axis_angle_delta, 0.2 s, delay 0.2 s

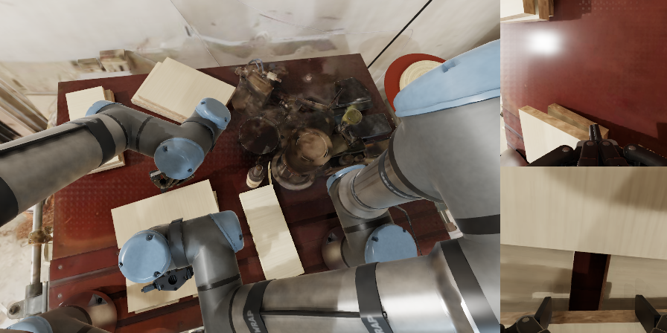R 164 121 38, 18 2 -98, -11 99 -1, 88. L 296 130 56, -23 54 -81, 10 -81 -57, 0. Camera 88 0 747, 31 -18 -93, -23 -97 11

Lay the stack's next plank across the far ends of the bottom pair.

right position: -1.7 -0.6 -0.7; rotation: 0.07 -0.10 -0.99 6.0
left position: -2.7 -2.0 -1.0; rotation: -0.06 0.08 -0.99 6.0
